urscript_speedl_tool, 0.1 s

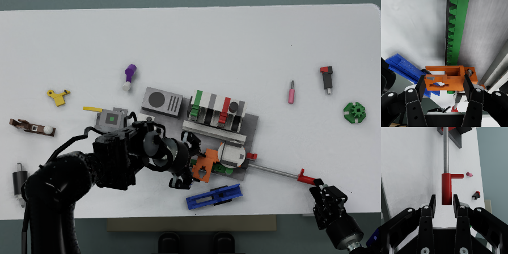R 326 1202 95, -30 49 82, 15 -83 54, 33. L 21 1185 143, 49 87 -11, 24 -1 97, 62. Camera 1243, 0 98 21, 100 0 0

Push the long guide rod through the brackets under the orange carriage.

speedl(in_tool([-0.004, 0.000, 0.026, 0.00, 0.00, 0.00]), a=5) # right
rq_move(160) # right
speedl(in_tool([0.000, 0.000, 0.000, 0.00, 0.00, 0.00]), a=5) # left
rq_move(193) # left
